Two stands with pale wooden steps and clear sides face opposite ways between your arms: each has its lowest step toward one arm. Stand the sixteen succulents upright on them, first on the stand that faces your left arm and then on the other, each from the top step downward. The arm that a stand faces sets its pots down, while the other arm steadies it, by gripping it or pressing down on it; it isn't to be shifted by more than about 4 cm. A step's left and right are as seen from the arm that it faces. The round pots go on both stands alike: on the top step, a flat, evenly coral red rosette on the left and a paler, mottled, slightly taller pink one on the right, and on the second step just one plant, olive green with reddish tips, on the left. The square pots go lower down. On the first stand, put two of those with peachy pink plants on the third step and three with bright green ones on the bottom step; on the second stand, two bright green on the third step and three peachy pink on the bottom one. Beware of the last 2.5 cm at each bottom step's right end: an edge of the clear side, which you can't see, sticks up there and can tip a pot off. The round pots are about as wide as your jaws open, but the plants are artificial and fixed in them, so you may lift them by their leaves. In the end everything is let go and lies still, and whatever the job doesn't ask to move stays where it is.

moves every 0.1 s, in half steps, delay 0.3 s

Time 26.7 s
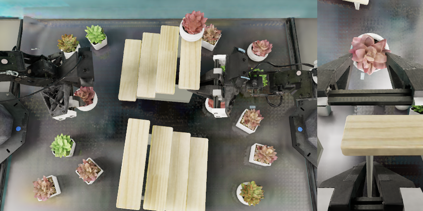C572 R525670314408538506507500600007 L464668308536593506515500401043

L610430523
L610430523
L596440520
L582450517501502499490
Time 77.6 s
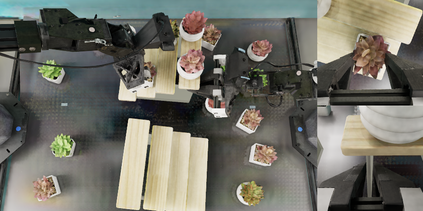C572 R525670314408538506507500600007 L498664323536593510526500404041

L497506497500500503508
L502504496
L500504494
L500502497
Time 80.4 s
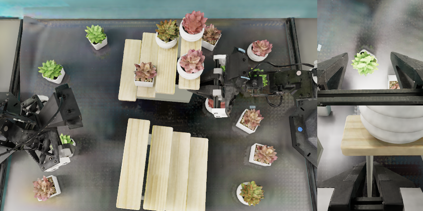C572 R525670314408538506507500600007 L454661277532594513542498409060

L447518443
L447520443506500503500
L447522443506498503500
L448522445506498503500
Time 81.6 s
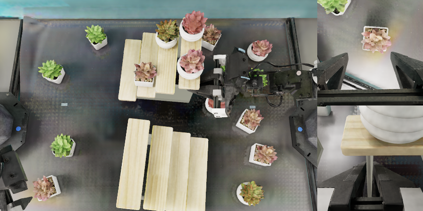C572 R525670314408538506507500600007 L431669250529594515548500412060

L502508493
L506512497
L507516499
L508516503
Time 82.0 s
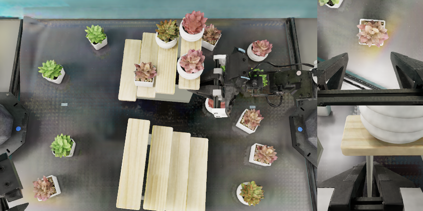C572 R525670314408538506507500600007 L429670248529594515547500412060

L504514507
L504510510
L504506510
L504508510
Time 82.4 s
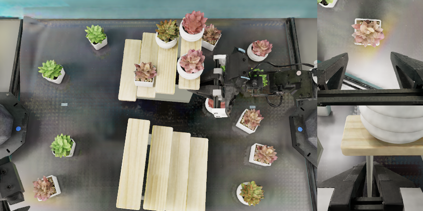C572 R525670314408538506507500600007 L430672246530594514546498411060

L502508511
L502508511
L501504507
L500502503
hold
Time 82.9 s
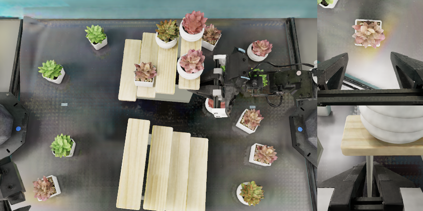C572 R525670314408538506507500600007 L430672247530594515547499412060

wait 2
L510528507
L519556512
L524560511499498501500
L521552508
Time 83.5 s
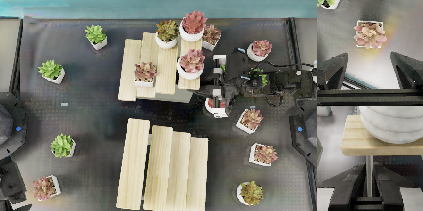C572 R525670314408538506507500600007 L431674248530594516547501412060

L517546506
L510536505
L508526503
L504514502499500499460
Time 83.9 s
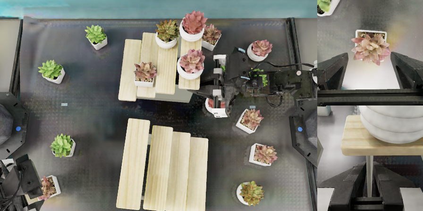C572 R525670314408538506507500600007 L434684250529594516548501412060

L501506501500498500460
L500502500500500500460
L500500500500500500460
L500500497500500500460
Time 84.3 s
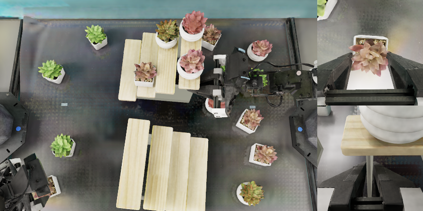C572 R525670314408538506507500600007 L435687250529594516548500412043

L499500499500500500460
L499486499
L500474497
L502436496
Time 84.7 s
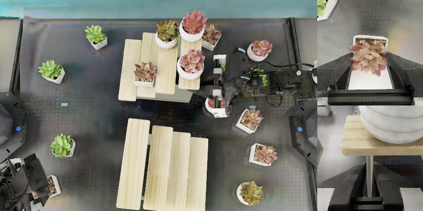C572 R525670314408538506507500600007 L435687250529594516548500412043

L503404489
L505426490
L503460489
L502484490
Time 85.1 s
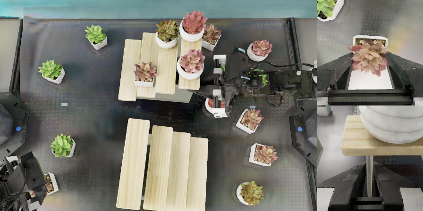C572 R525670314408538506507500600007 L435680252529594518548503412043

L503488489
L505488487
L505488487494502497490
L503492492
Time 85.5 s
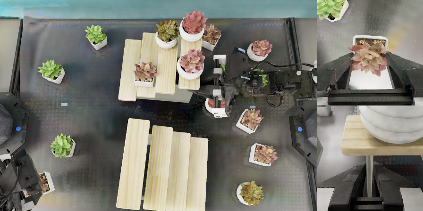C572 R525670314408538506507500600007 L435676252528594519549503413043

L502494493
L502498496
hold
hold
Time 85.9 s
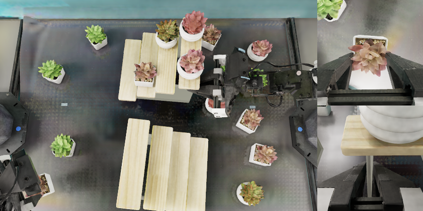C572 R525670314408538506507500600007 L435675251529594517548501413043

hold
L515480527500504500490
L531462553500506500490
L541460574500502500490
L540466578501500501490
L536472576501502501490
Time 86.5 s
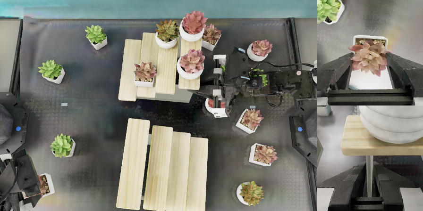C572 R525670314408538506507500600007 L438671253531594514543500410043

L524482555
L525482553499502501490
L529480558499506501490
L540474569497504500490
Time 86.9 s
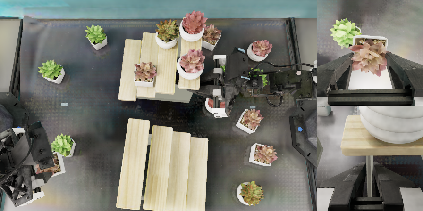C572 R525670314408538506507500600007 L445665266531594515541501409043

L531480551
L532480549497500500490
L535478552497506500490
L542474568499504499490
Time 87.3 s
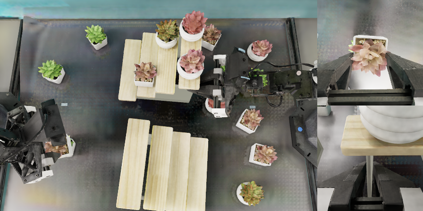C572 R525670314408538506507500600007 L450662277530594513537501407043

L534480551
L534484551497500500490
L539482554497506500490
L543480569497504500490
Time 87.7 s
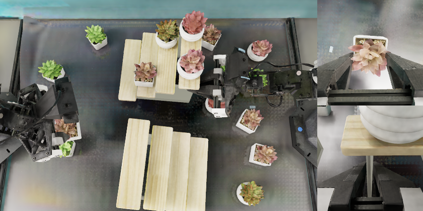C572 R525670314408538506507500600007 L455658287531594512532502405043

L532484549
L534486551496502498490
L541484555496506498490
L544482571497504497490
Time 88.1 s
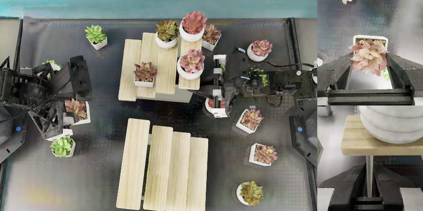C572 R525670314408538506507500600007 L461655296531595511527502404043

L535486555
L536488554497502497490
L545486559497506497490
L547486571496506498490
